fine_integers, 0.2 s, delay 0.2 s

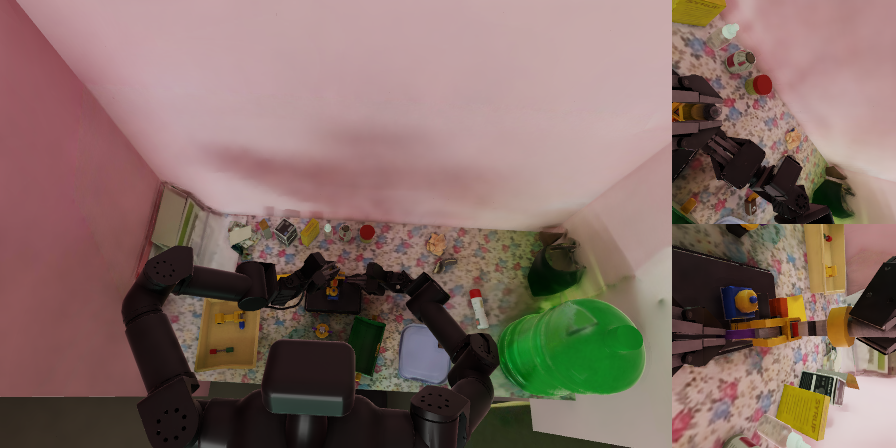R 436 -85 60, 14 81 -57, 99 -16 1, 5. L 434 -18 200, 52 -63 -57, -77 -64 0, 17. Camera 65 -43 1399, 40 2 -92, 6 -100 1
43601,-8504,6032,-17927,-15241,-9472,468,43448,-1784,20047,22447,-10585,11764,1708

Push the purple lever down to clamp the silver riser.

43526,-7304,5656,-17906,-15250,-9443,448,43465,-1758,20043,22428,-10591,11774,0
